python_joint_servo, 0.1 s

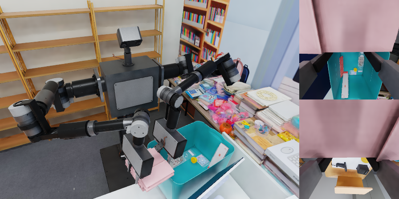R joints 9 82 8 -71 90 109 -37, 569 -155 339, 3 -16 -99, 99 16 0, 54. L joints -32 93 19 -77 -129 71 10, 544 -9 342, 1 -15 -99, -99 -16 1, 62. Torso joints 530. Base. Camera 985 -260 997, -76 32 -56, 39 92 0
right.servo_j([0.156, 1.435, 0.141, -1.237, 1.565, 1.909, -0.641])
right.gripper.move(0.054)
left.servo_j([-0.562, 1.623, 0.329, -1.350, -2.245, 1.243, 0.166])
left.gripper.move(0.062)
torso.move(0.530)
base.move(0.000, 0.000, 0.000)

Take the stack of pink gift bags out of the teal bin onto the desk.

right.servo_j([0.156, 1.343, 0.132, -1.277, 1.562, 1.903, -0.695])
left.servo_j([-0.531, 1.740, 0.326, -1.182, -2.260, 1.278, 0.200])
